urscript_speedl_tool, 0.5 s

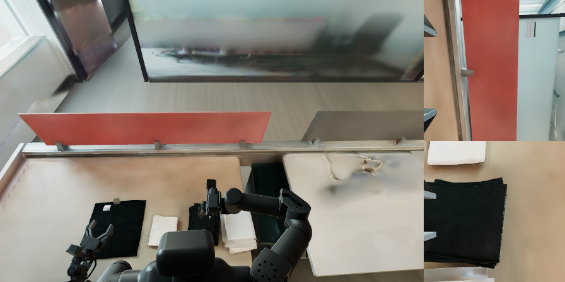R -10 1091 385, -17 99 1, 99 17 -1, 39. L -508 1064 335, 22 -1 97, 97 0 -22, 82. Camera 1277, 1 78 63, 100 -2 0

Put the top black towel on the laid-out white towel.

speedl(in_tool([0.015, 0.107, -0.005, 0.02, 0.00, 0.00]), a=5) # right
rq_move(160) # right
speedl(in_tool([0.000, 0.000, 0.000, 0.00, 0.00, 0.00]), a=5) # left
rq_move(62) # left
